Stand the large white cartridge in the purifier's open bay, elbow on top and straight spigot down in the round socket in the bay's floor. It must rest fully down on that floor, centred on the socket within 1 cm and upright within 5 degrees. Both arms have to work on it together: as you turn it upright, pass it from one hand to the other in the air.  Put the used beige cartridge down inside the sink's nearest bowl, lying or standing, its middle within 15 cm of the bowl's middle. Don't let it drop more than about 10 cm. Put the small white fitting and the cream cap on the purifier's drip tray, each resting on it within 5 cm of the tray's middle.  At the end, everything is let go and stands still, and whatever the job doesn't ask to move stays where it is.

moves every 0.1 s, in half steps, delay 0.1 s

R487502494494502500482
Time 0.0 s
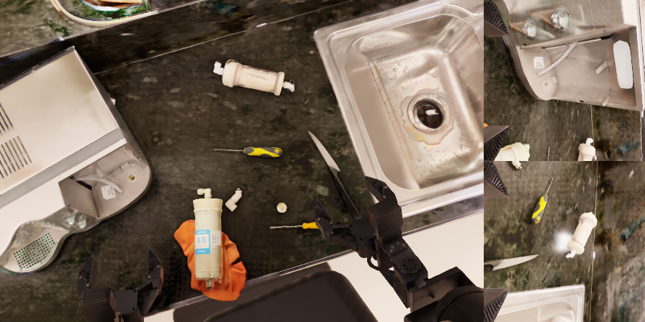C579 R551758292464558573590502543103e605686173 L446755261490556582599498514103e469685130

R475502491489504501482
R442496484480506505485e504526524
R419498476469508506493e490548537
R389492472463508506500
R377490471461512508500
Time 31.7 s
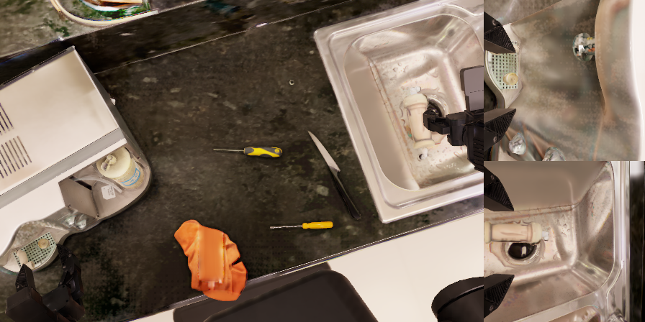C579 R617771336509585551598483512078e631691229 L405760255457556570585500553073e454689134

L516478465
L507490481
L503498490e493490494
Le490496499
hold
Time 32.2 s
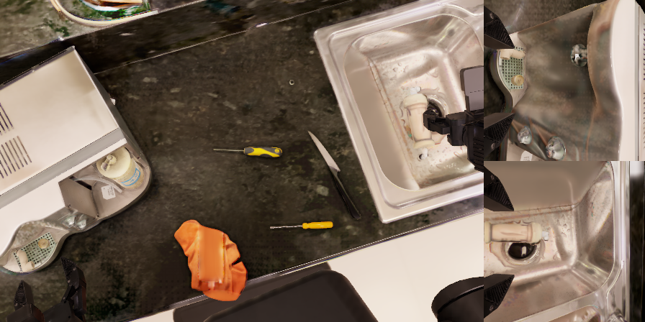C579 R617771336509585551598483512078e631691229 L408755250457557570585500553080e456682129

L501504498
L501504498
hold
hold
hold
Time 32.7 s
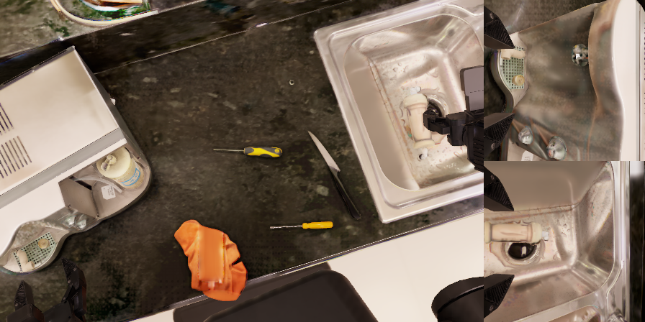C579 R617771336509585551598483512078e631691229 L408755250457557570585500553080e455682129

hold
hold
hold
hold
hold
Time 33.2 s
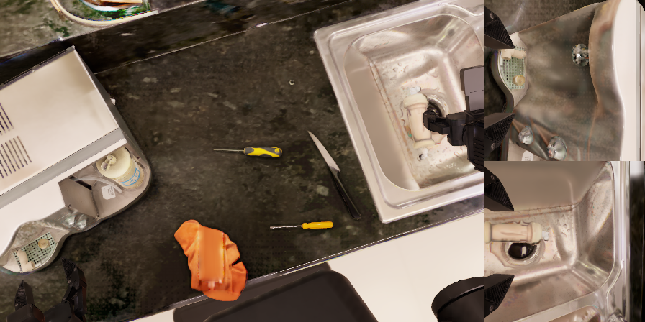C579 R617771336509585551598483512078e631691229 L408756250457557570585500553080e455682129

hold
hold
hold
hold
hold
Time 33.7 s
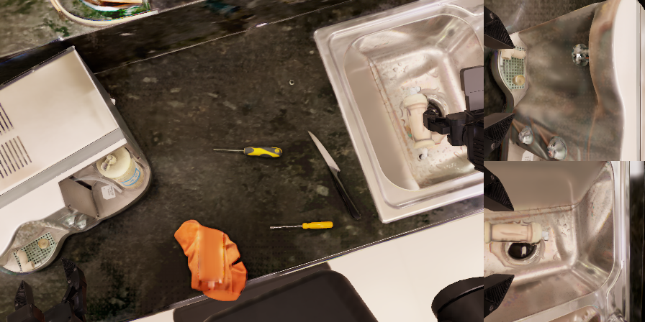C579 R617771336509585551598483512078e631691229 L408756250457557570585500553080e455682129

done
